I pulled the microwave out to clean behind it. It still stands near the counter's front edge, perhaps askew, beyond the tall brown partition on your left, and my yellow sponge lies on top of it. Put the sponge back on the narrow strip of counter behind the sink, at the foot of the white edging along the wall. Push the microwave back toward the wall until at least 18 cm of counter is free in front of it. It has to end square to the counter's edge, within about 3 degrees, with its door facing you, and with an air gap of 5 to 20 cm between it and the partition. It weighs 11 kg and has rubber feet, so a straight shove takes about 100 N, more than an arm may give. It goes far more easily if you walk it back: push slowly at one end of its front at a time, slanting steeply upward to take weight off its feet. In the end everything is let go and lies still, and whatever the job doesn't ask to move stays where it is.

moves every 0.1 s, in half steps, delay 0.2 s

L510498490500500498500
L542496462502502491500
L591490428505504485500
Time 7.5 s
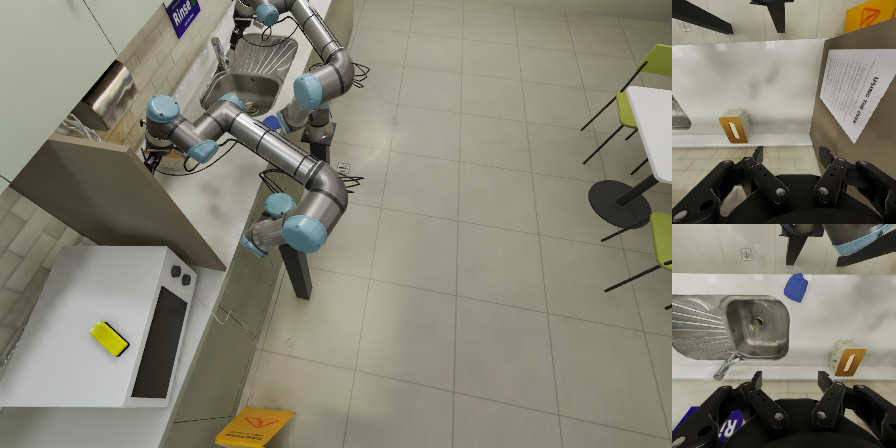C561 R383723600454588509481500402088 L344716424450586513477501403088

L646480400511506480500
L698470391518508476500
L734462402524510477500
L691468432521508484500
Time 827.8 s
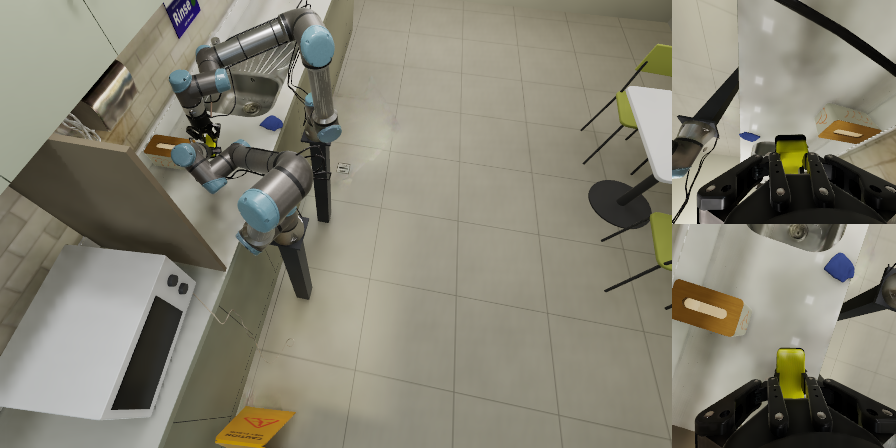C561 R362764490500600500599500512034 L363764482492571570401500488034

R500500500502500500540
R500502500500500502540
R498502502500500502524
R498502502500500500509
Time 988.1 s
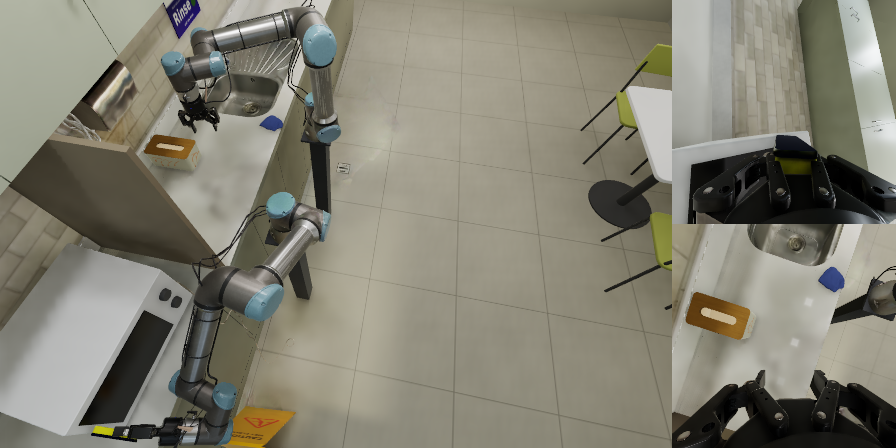C561 R362749493500600500599500512079 L334778230413452503548412499039

L497540505
L497540505
L497538505502500498490
L497536505
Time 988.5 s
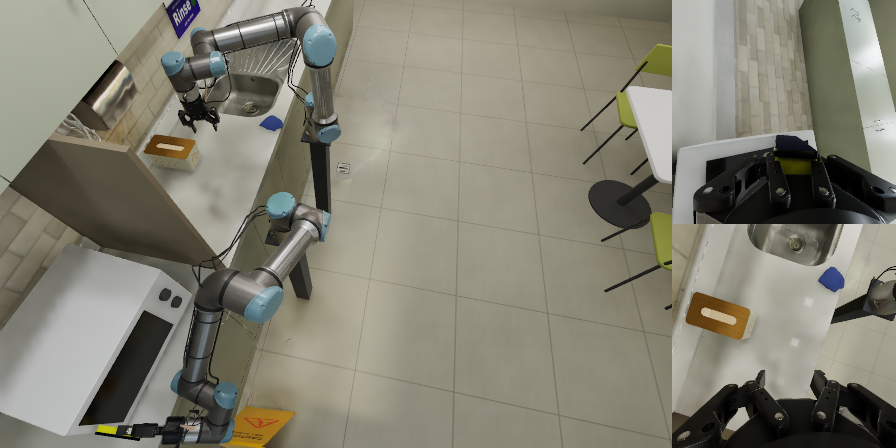C561 R362749493500600500599500512079 L334783230412452503548412499039

L496530503
L492524503
L491516504
L487510504
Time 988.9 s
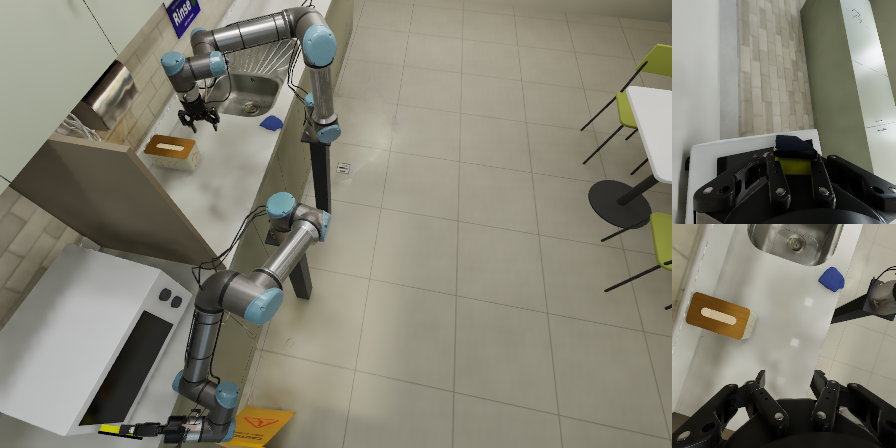C561 R362749493500600500599500512079 L334786231412453503547412499039

L485504505
L485502505
L487496504
L487492504
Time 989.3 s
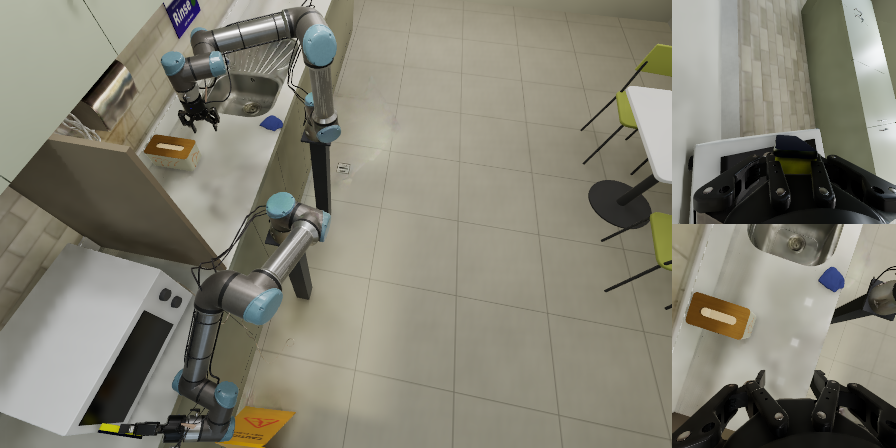C561 R362749493500600500599500512079 L333787231412453503547412499039

L489490506
L489488506
L489490506
L489488506
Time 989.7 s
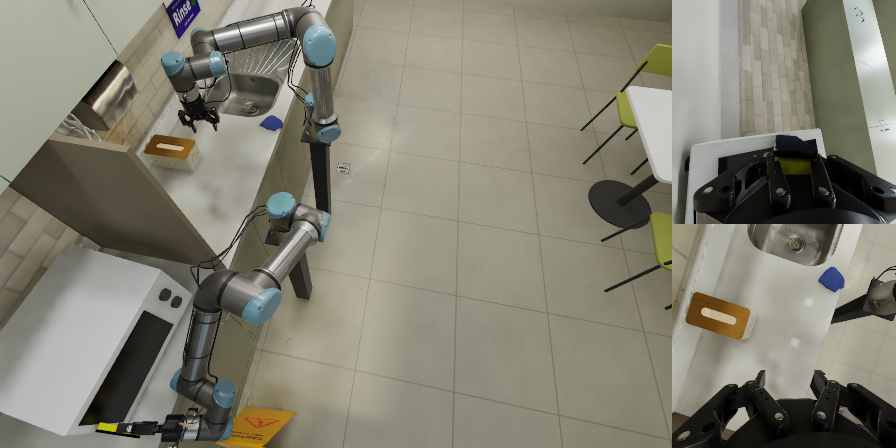C561 R362749493500600500599500512079 L331787232412453503547412499039

L487486508
L485486509
L483484509
L483486509
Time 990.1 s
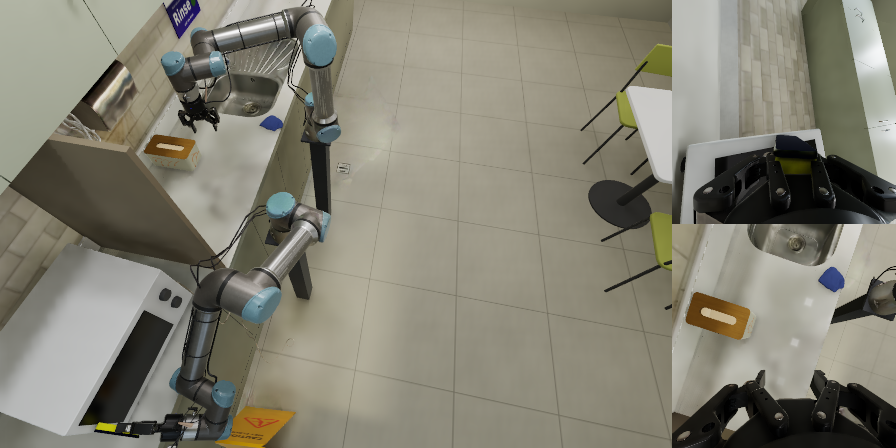C561 R362749493500600500599500512079 L331786232412453502547412499039

L483488509
L483490509
L483490509
L483492509
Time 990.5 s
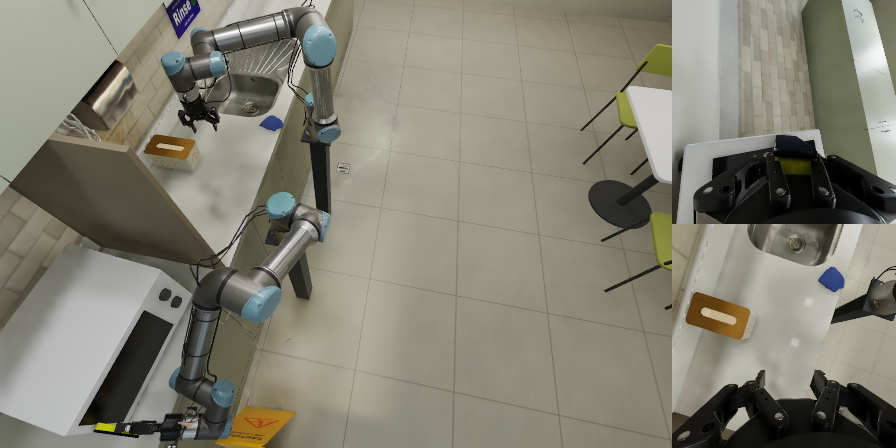C561 R362749493500600500599500512079 L331785232412453502547412499039

L483492509
L483492509
L483494509
L483494509
L483494509
L483494509
L483494509
L483494509
L483490509
L481486508
L481482508
L479478508
L477474506
L477474506
L475476507498504500490
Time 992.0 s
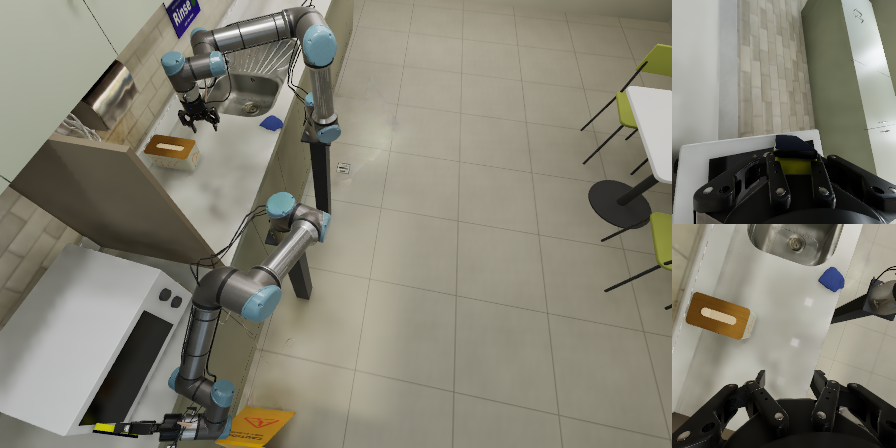C561 R362749493500600500599500512079 L331783232412453502547412498039

L473474507
L473472507
L471470507
L470472505
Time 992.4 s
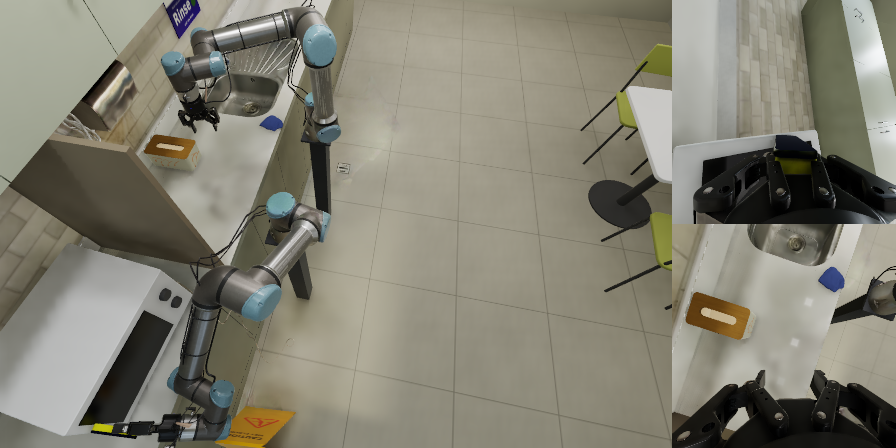C561 R362749493500600500599500512079 L331782232412453502547412498039

L469472506
L469472506498504500490
L467472508
L467476508
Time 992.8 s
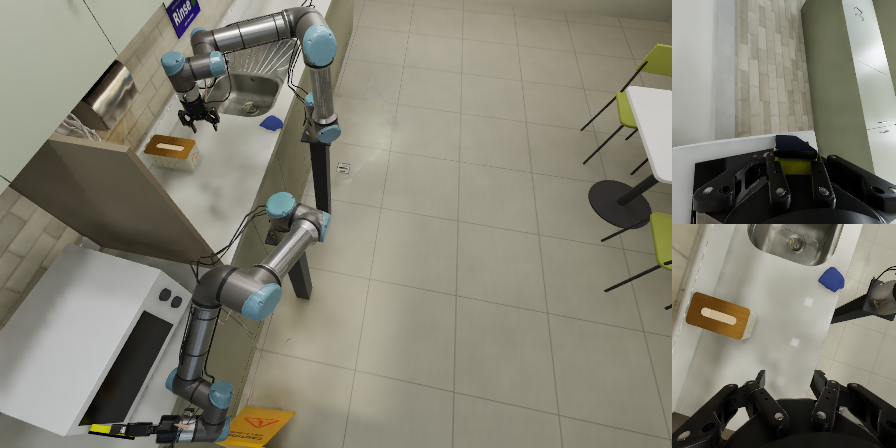C561 R362749493500600500599500512079 L331780231412453502547412498039

L467482508
L469484510
L470486512
L470488512
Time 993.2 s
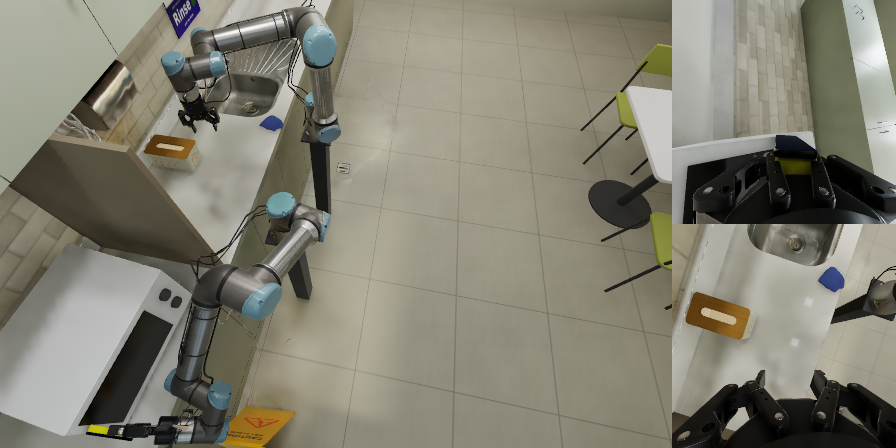C561 R362749493500600500599500512079 L331778231412453503547412498039

L470488512
L470490512
L470490512
L470490512
L470490512
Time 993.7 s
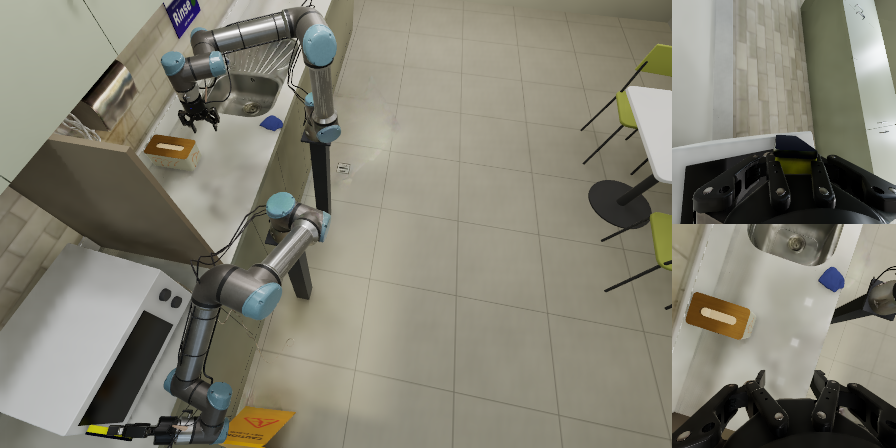C561 R362749493500600500599500512079 L331777231412453503547412498039

L470490512
L470492512
L470492512
L470492512
L470488512
L469484510
L467480510
L467476510
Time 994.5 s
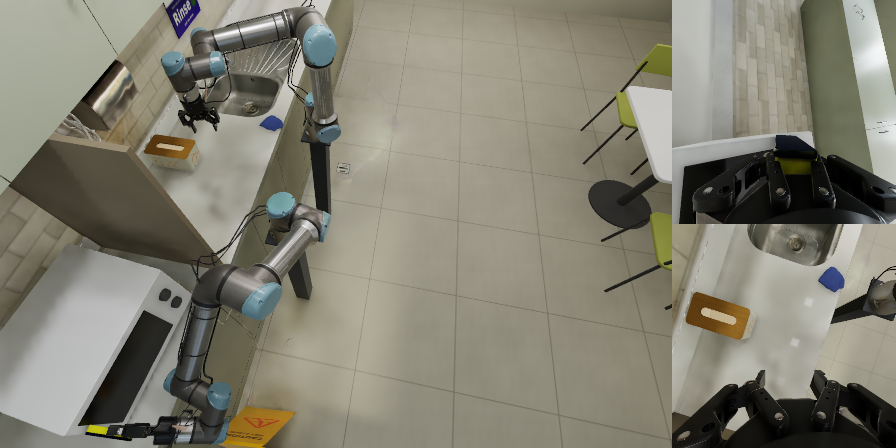C561 R362749493500600500599500512079 L330777231412453503547412498040

L470474512
L470472512
L470472512
L469472510
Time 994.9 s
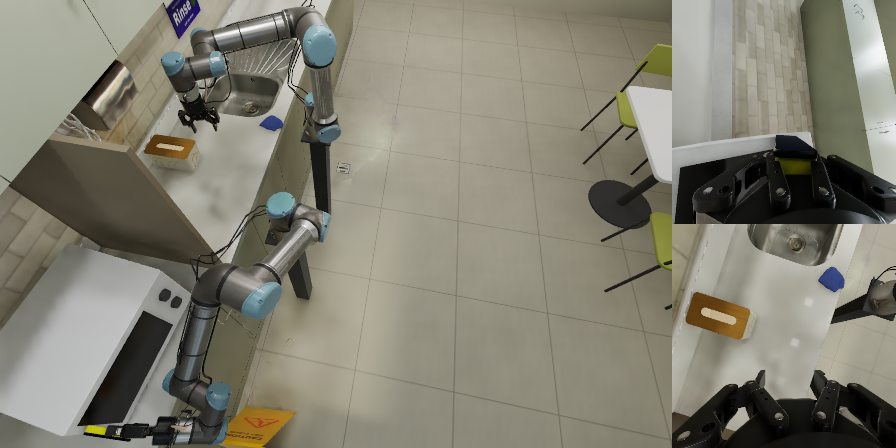C561 R362749493500600500599500512079 L330776231412453503547412498040

L467474510
L467472510
L467472510500504500490
L467472510
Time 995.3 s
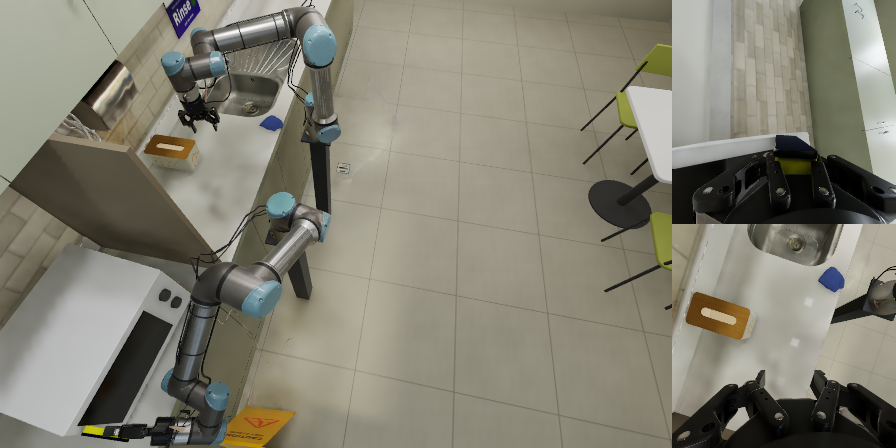C561 R362749493500600500599500512079 L330774230412453503547412498040

L467470510
L466472512
L466478512
L468480512
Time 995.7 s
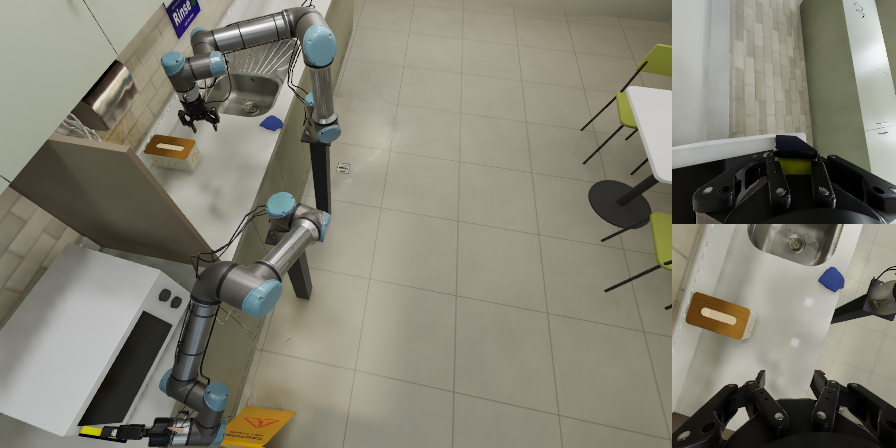C561 R362749493500600500599500512079 L330771230412453504547412497040

L468484514
L470488514
L470488514
L470490514
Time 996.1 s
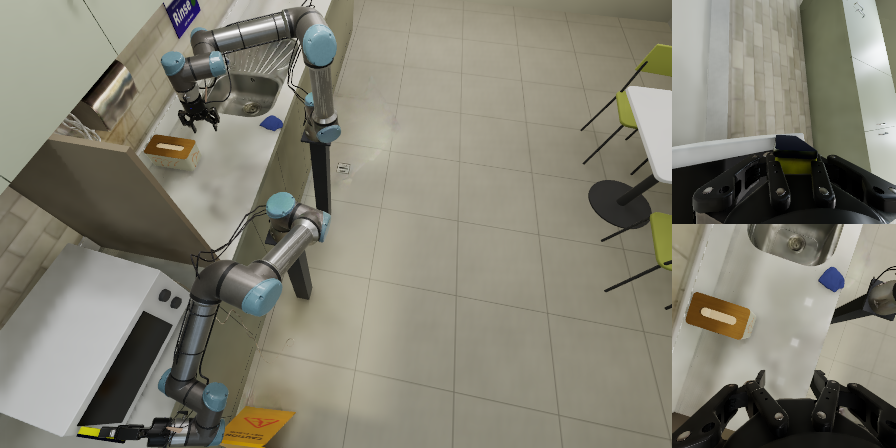C561 R362749493500600500599500512079 L330770230412453503546412497040

L468490514
L470490512
L470490512
L470490512
L470492512
L470492512
L470492514
L470486512
L468482512
L468480512
L470476512
L472474513
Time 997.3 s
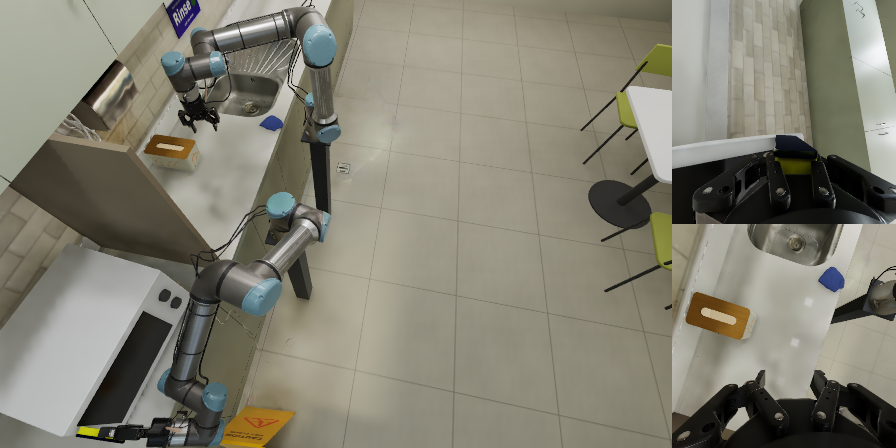C561 R362749493500600500599500512079 L329769230412453503546412497040

L474472511
L474472511
L472472511
L472472511
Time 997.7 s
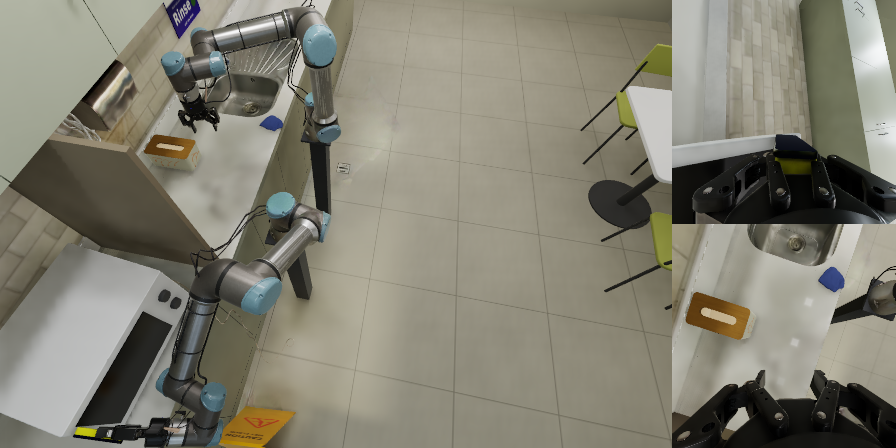C561 R362749493500600500599500512079 L329768230412453503547412497040

L472472511
L472472511
L472472511
L472472511
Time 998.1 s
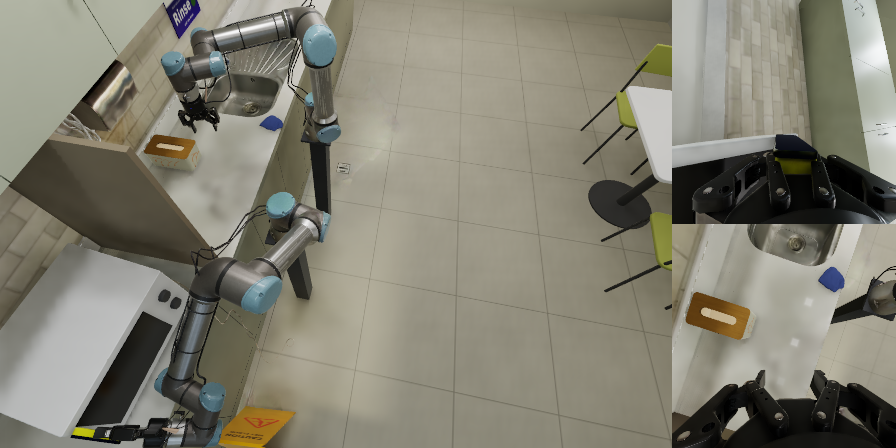C561 R362749493500600500599500512079 L329766230412453504546411497040

L472472511
L472476511
L472480513
L472484513
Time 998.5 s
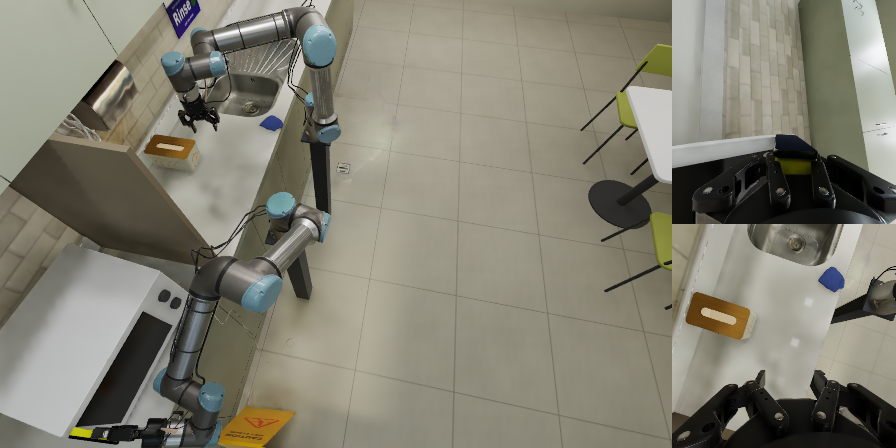C561 R362749493500600500599500512079 L329763230412453504546412497040

L472488513
L472492511
L474492513
L476492513
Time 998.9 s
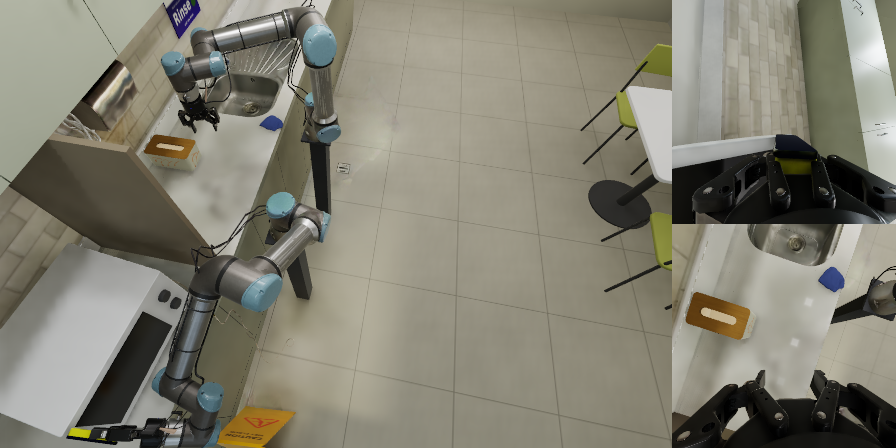C561 R362749493500600500599500512079 L328762230412453503547412497040

L476492513
L476492513
L476494511
L476494511
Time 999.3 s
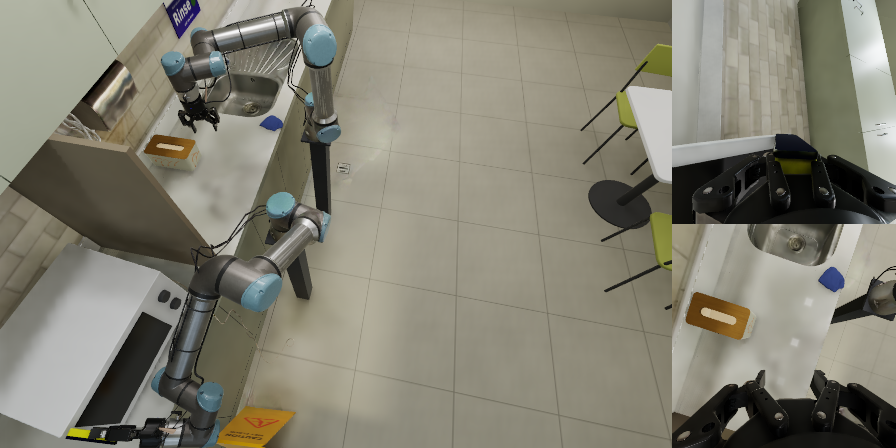C561 R362749493500600500599500512079 L328762230412453504547412497040

L476494511
L476494511
L476494513
L476494513
L476494513
L476494511
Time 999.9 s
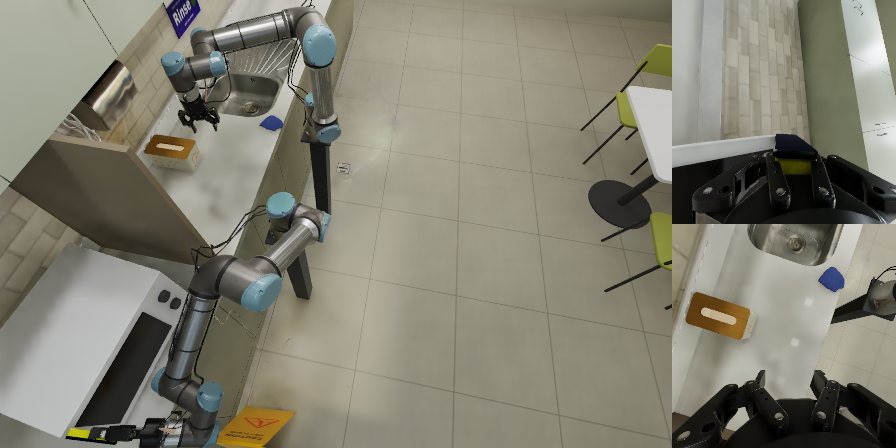C561 R362749493500600500599500512079 L328762230412453504547412497040

L476494511
L477494510
L478494512
L478494512
